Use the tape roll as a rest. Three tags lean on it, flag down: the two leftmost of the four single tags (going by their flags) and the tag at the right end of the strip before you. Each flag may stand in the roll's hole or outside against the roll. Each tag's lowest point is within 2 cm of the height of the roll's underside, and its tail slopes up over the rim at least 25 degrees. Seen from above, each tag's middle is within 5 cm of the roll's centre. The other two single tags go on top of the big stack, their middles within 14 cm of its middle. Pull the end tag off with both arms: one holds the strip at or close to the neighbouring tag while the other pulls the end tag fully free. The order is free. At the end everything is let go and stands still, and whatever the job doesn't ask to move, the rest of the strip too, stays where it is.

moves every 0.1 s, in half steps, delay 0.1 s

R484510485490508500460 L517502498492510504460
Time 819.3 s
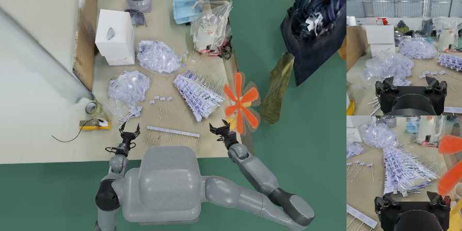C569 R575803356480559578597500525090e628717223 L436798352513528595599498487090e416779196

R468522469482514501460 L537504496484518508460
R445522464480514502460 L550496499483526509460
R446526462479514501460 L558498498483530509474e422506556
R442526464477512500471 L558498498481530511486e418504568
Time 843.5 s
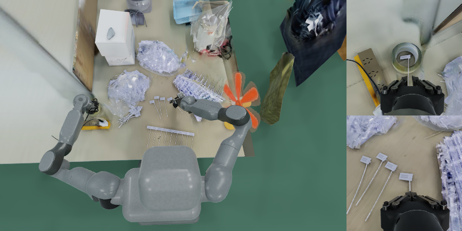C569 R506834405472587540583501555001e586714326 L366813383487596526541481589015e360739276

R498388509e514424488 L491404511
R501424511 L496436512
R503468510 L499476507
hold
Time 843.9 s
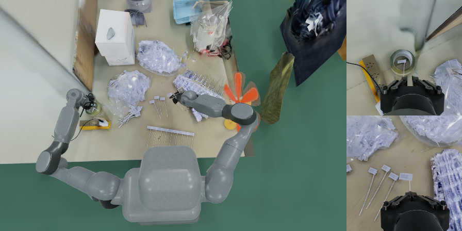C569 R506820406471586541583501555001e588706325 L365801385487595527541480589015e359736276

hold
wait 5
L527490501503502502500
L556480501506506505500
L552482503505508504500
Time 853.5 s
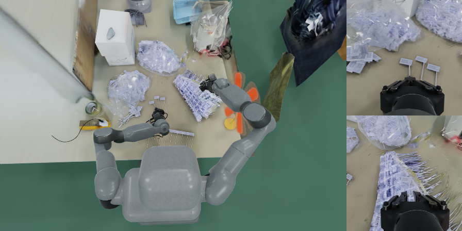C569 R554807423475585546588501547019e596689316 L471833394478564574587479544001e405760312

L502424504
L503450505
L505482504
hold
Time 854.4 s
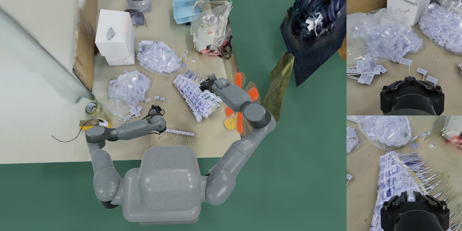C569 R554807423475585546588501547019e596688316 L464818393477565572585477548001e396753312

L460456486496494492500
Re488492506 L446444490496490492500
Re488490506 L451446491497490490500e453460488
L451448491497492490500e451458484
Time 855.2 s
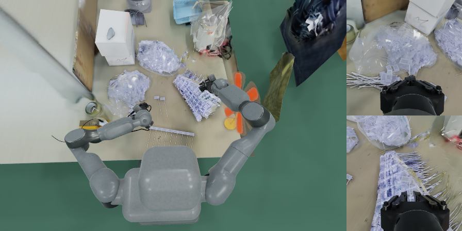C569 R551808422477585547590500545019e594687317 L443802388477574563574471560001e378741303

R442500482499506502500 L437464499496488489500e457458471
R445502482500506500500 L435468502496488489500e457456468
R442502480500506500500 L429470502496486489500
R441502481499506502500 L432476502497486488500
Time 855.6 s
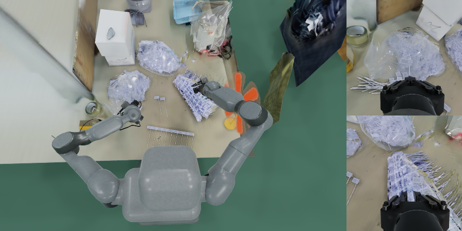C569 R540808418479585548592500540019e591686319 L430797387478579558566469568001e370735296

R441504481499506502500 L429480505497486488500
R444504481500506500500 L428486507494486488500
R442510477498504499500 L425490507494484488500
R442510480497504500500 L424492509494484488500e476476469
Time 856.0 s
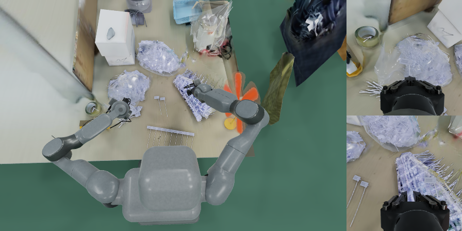C569 R530809415481586548594501535019e587686321 L416794387480583552556466576001e363731288

R442512480499506502500 L423494507494484488500e478476470
R445514479500506500500 L420490511494484488500
R445520476498504499500 L421492509494484488500
R443518478497504500500 L423490510494484488500
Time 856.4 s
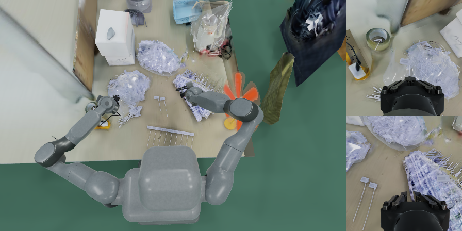C569 R519811411484586549595501530019e582687324 L401793388483587545544465583001e360728282

R445522479497506500500 L424496509494484488500
R447524480500506500500 L421498509494484488500
R446526478498504499500 L421502506494484488500
R447530476497504500500 L423510507494484488500e499516489
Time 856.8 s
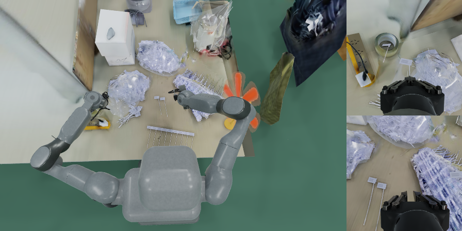C569 R510815408486586549597501526019e575690328 L386794389487591539532466589001e358727279

R448530482 L425522507493484489500e501524493
R452532480498504499500 L429530502492484488500
R451530481498506499500 L435534502494486488500
R451528481e480544515 L438536504496486489500
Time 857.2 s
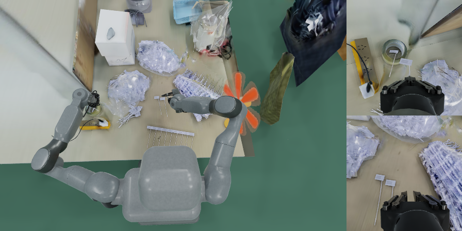C569 R500821405488586549598501522019e569694331 L373799390492594534520468593001e358730278

R460526483499504502500e491546511 L447536499495488493500e507528501
R470524486 L460526502497490495500e510530503
R475520490 L473522502498492493500
R476516491498502499500 L473516502497494495500
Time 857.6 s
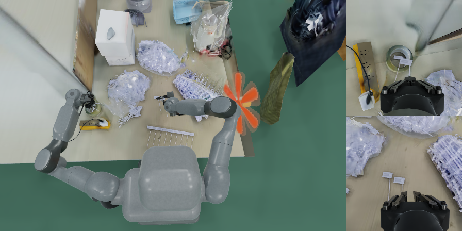C569 R493825402488586549598502520019e566701334 L364805389494595530512471595001e359734278

R479514491e495534506 L476514501498496496500
R479512494500502500500e502536504 L483510502500496497500e509524502
R486514492 L484508500e509526502
R491510495 L490510503498496496500
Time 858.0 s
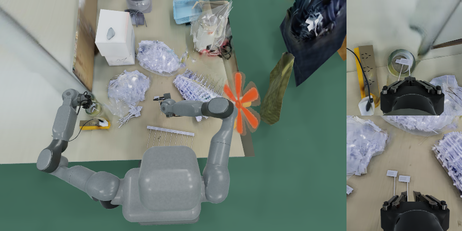C569 R490827401489587549598501519019e564705335 L361808389495596529510471595001e360736279

R490508497500502500500 L486508502
R487508497 L488506503500496497500
R488508496e503526500 L490504503
R494504498e508522499 L495502503e507518501
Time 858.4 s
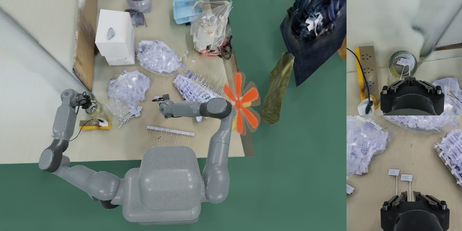C569 R487828400490586549598501519019e563707335 L358810389496596528507472596001e361738279

R501504498 Le507516501
R504502501
hold
hold
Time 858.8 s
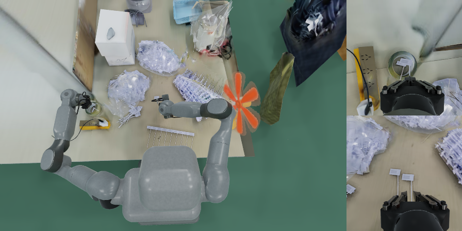C569 R487829400490587549598501518019e563710335 L358810390496596528507472596001e362740279

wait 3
R505520507500504500495 L500520497
R507542513500506500495 L498542496
R503546512 L499554494
R498540509 L501554496e514534501
R498524506500500500494e501530498 L500548497e517538501
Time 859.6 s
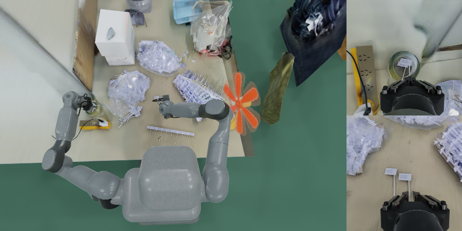C569 R489836403491587549599501515015e562714335 L358818390496596528507472596001e363743279

R498514499500500500494e507526498 L502544497
R498508496499500502488 L500524500500500500516
R500502500499500502491 L500508500500500500516
L500500500500500500512
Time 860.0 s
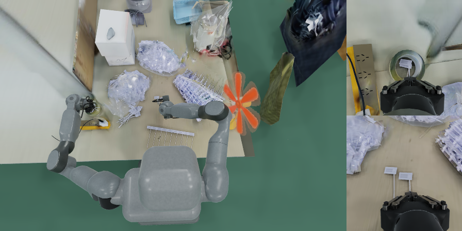C569 R489838403491587549599501516001e562717335 L358824389496596528507472596012e365747279

hold
hold
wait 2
R498472499 L500478500
R498444499 L500456500
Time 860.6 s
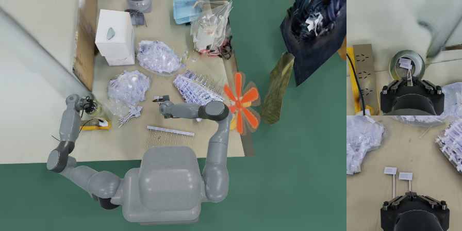C569 R489837402491587548599502516001e563715335 L358824388496596527507473596015e364747279

R499408504 L498428506
R501392506 L499416507e497492500
R499426507e522472495 L501430508e499498502
R498470509e512498497 L505454507
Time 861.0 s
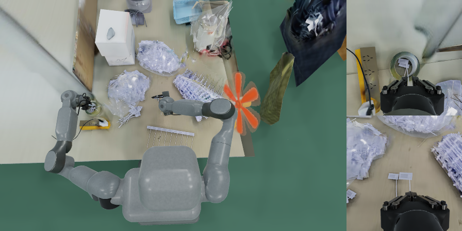C569 R488820403490587549599502516001e567709334 L357809389496596528507473596015e363745279

L504472501
L499476502
L498478503
L499482502
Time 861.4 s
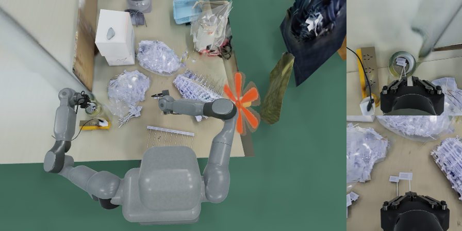C569 R488820403490587549599502516001e568709334 L358805389496596528507473596015e363744279

L500480503
L500482503
L500482503
L499488502
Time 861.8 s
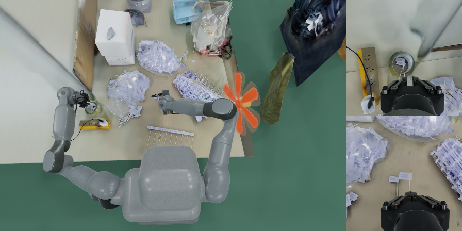C569 R488820403491587549599502516001e568709334 L358802389496596528507473596015e363743279

L499494502
hold
hold
L527486501505506504500
L554476502507512508500
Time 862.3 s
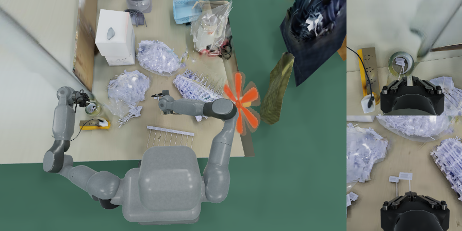C569 R488820403491587549599502516001e568708334 L359801389496596529508472596015e363743279

L552480503505512507500
R521490509500496500500 L554486502505512507500
R540480517500494500500 L561486500505514509500
R554472525501494498500 L576484501507518511500
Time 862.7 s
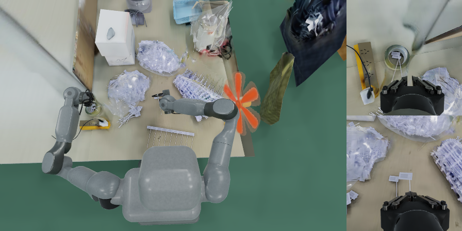C569 R491818404489587548598502519001e571707333 L371796390493594533518468593015e362743278

R560474527500494500500 L576490501508518512500
R565476531500492500500 L577498500508518512500
R572476534500492500500 L580502499507520511500
R548484523 L551500500503512505500e498490503
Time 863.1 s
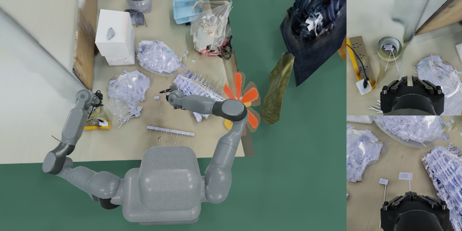C569 R503814409486587547597502526001e579703329 L385795390490591540532465588015e362743277

R551490523503498500500 L548504500506512505500e496488502
R555496524500492500500 L553504501508514512500
R575496531500494500500 L575512499507518511500
R553494524 L555510498503514505500
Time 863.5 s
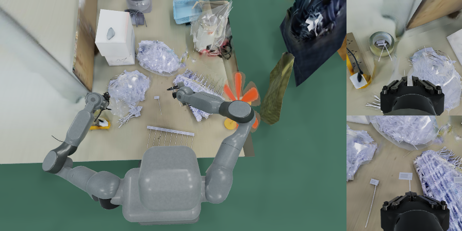C569 R513812414484587547595502530001e585702326 L396796391488589545542463583015e363743278

R551498520500498500500 L548508497505512507500
R555502524500492500500 L558508500508514509500e504496514
R577500535500494500500e514482488 L581516498507520511500e508498519
R552500521e501478496 L548508500504512508500
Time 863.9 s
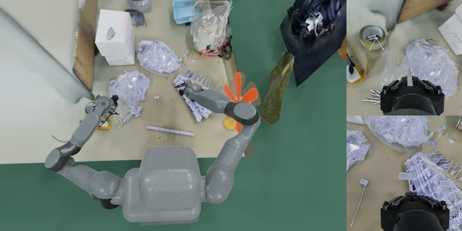C569 R523813418481587545594503535001e589701324 L407798390487586550553463577015e364744281

R551498523500498497500 L551506500505512507500
R550500524500494500500 L559506503508516509500
R566500532501494498500 L581512498508520509500
R557508525e498490499 L578514498508518512500
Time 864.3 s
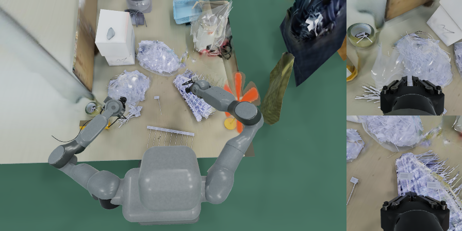C569 R533813423480587545592502539001e590698323 L419799391487582556562463569015e367746285

R540514517500498500500e489488504 L578516498507518511500
R527516511 L578516498507520511500e520508529
R520518511 L573518502507518511500e522506530
R509524505 L574520503508518509500
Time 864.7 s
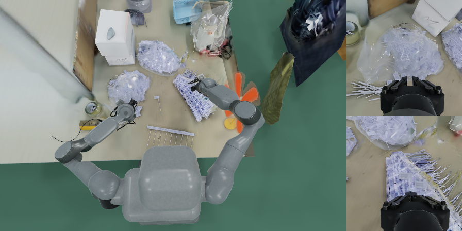C569 R540816426479587545592502539001e590698323 L434802391488578562573465558015e372750290

R503530500 L573522505508518509500
R501518498500498500519e483496509 L569528504507516511500
R498508499500498500519e484488508 L567536505507516511500
R499498502501498498515 L566538507507516511500
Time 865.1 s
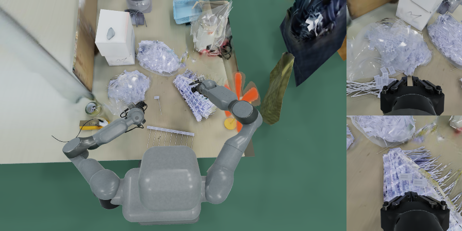C569 R541820426479587544592502540015e588699324 L448807393491573568582467546015e378753296

R497484500 L562542509505516509500
R501474496 L561542510505516509500
R504466495 L555544511507514511500
R505458497e500462490 L558546510505514509500
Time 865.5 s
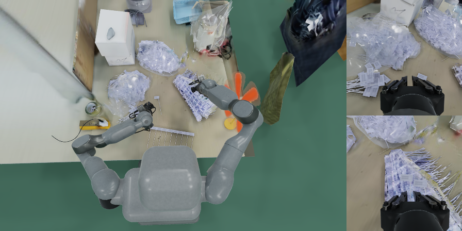C569 R541816425479587545591501540019e588695323 L461814396494568573589471535015e386758300

R505454494e497458490 L551548510504512508500
R502456497 L543540511504510508500
R500464497 L532532508502508507500
R502470494 L528526507503508505500
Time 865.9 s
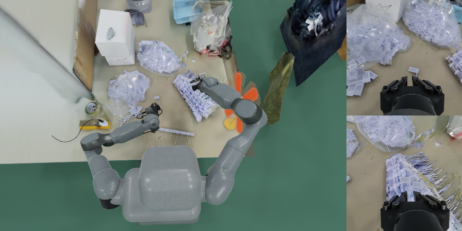C569 R541808424479587545591501540019e589689321 L471822398496566575593475527015e393761304

R504472495 L521522506503506505500
R502474497e489470494 L519520502502504504500
R502478497e484468498 L516514502500504503500
R501480498 L513512503500504503500
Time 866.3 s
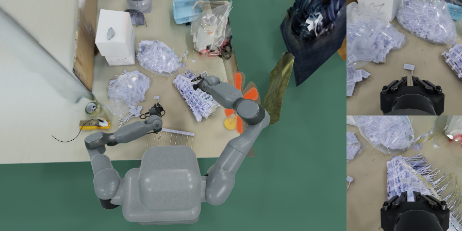C569 R542804423479587545592501540019e589685320 L474825399497564576595477523015e396763305

R498482499 L510510503e511514496
R500484497 L513510503502504501500e511514496
R500484497 L513512503
R501488498e484478500 L509508502502502501500
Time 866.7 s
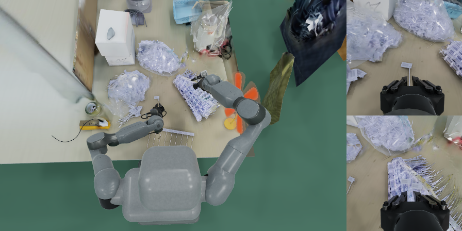C569 R542800423479587545591501540019e588682319 L476827399498564577595478521015e398764305

R500494497e483480502 L506506499
L504504498
hold
hold
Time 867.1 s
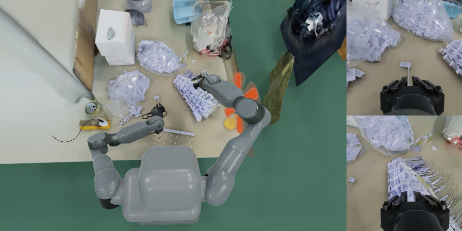C569 R542800422479587545592501540019e587680319 L477828399498563577595478520015e399765305

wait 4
L500518510
L499534520500498500500
L493538518
L494532513
L495520509499498502493
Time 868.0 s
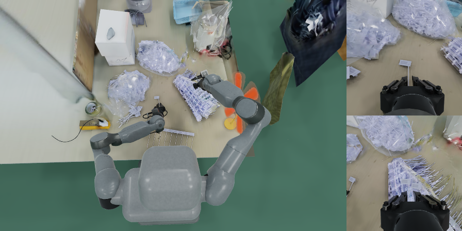C569 R542800422479587545592501540019e587680319 L477834403498563577595478521015e402766305

L498512503499498502493
L500506500500500500487
L498504499500500500491
hold
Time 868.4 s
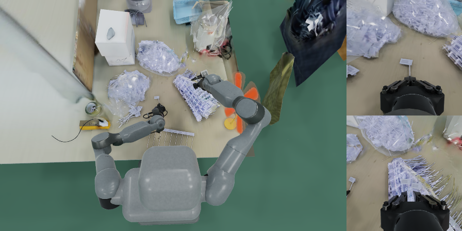C569 R542800422479587545592501540019e587680319 L477835403497563577595478521001e403767305

hold
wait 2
L498480499
L498460499
L502434504
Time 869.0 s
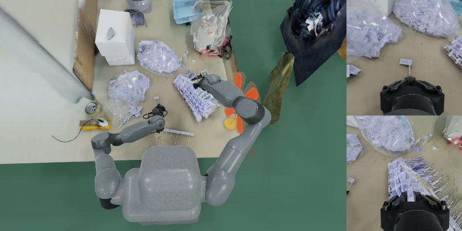C569 R542800422479587545592501540019e587680319 L477833402496564577595479522001e402766306

L503422505e487490500
L506448505e492500497
L506480502
hold
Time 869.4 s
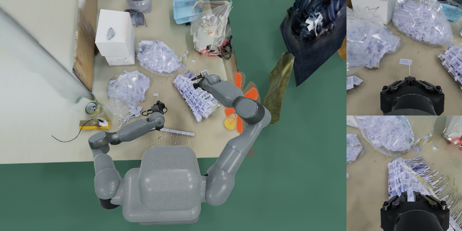C569 R542800422479587545592501540019e587680319 L477823403497564577595479522001e400765306

hold
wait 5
L474478494500494497500
L449458487498486493500
L430438485497480488500
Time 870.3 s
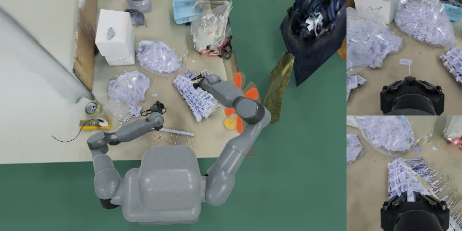C569 R542800422479587545592501540019e587680319 L471820402494565576594477527001e396763304

L427428483497480485500
L421426483496478486500
L421426483496478486500e455486469
L432438489498480486500e463488473
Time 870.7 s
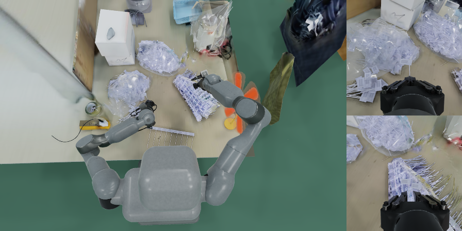C569 R542800422479587545592501540019e587680319 L454806398488568572585470543001e386759299

L436458490497482488500
L441466491496482489500
L464476497499488494500
L463480499499488494500
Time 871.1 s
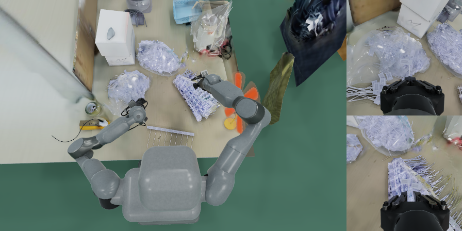C569 R542800422479587545592501540019e587680319 L442799396484571569577465553001e380757294

L447482496496484489500
L429476500497478488500
L459486500498486493500e479474494
L462492500496488492500e478474495
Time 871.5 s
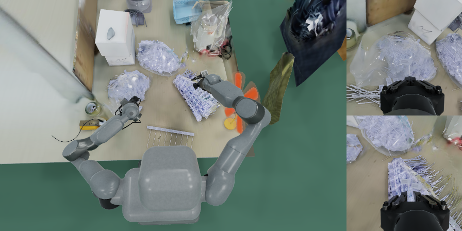C569 R542800422479587545592501540019e587680319 L432795395481574565568462563001e375754292

L442490502496482489500
L425486507497478490500
L430492508496478489500
L428498507494476488500
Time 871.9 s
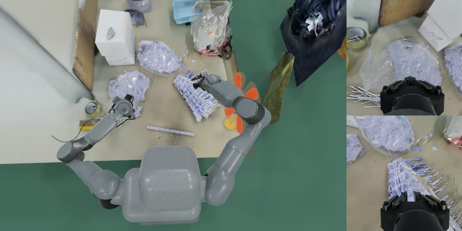C569 R542800422479587545592501540019e587680319 L420794396480577560556459572001e371750289

L429498505494478488500e479474488
L431498504494478488500e479472488
L424494509496476489500
L431498509496478489500
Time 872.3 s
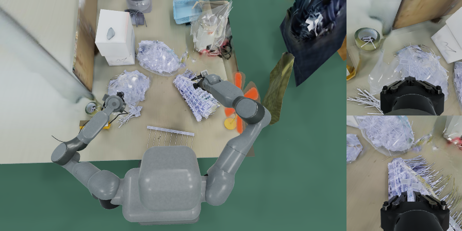C569 R542800422479587545592501540019e587680319 L406793396478582553540458582001e368746287

L430496508496478489500
L427496508497476488500
L430496508496478489500e487474494
L431502504494478488500e485472496
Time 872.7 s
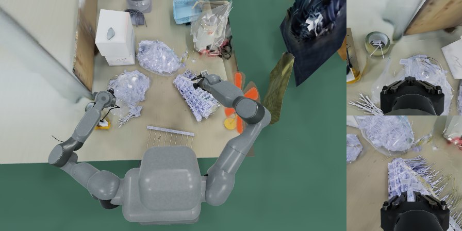C569 R542800422479587545592501540019e587680319 L393793397477585547523458588001e366744285

L425504501494476488500
L430508501496476489500
L434514499496476489500
L435526492494476488500
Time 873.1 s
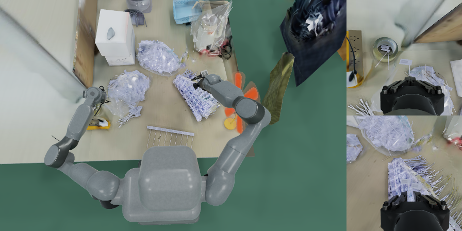C569 R542800422479587545592501540019e587680319 L380794397478589540505460591001e364741284

L435528489496478489500
L440536485496480489500e493496487
L444540484496480489500
L448538482495480491500
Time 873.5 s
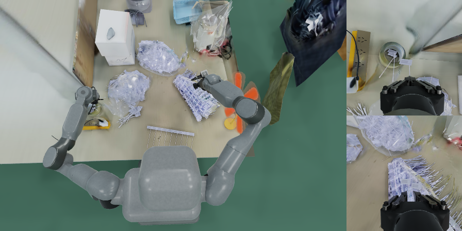C569 R542800422479587545592501540019e587680319 L368801395480592534488463592001e363741282

L462530487496484492500
L469524491497488495500
L473520492498490496500
L478518493498492496500
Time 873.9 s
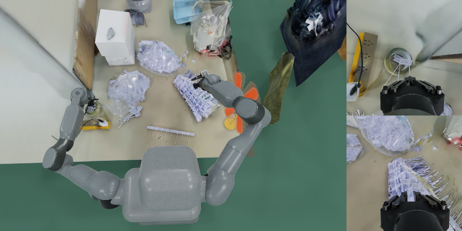C569 R542800422479587545592501540019e587680319 L362806393481593531479466591001e363741281

L482514493498494496500
L484512495500494497500
L485510496500494497500e507516498
L487512494497494498500e507518501
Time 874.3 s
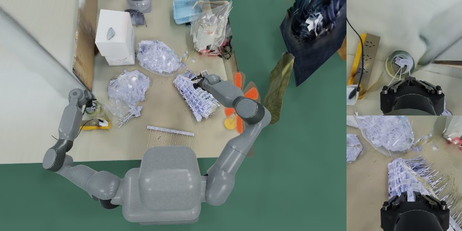C569 R542800422479587545592501540019e587680319 L358808391482594529474467591001e363742280

L492512497
L492510497500496497500
L494506498
L496504499
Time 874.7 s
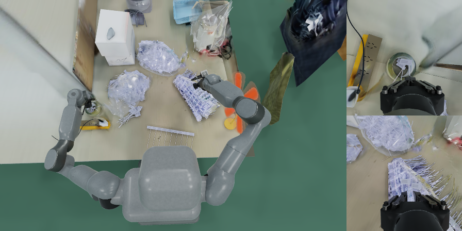C569 R542800422479587545592501540019e587680319 L357810391483594528472468590001e364744280

hold
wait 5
L502520501
L503540502
L506552499
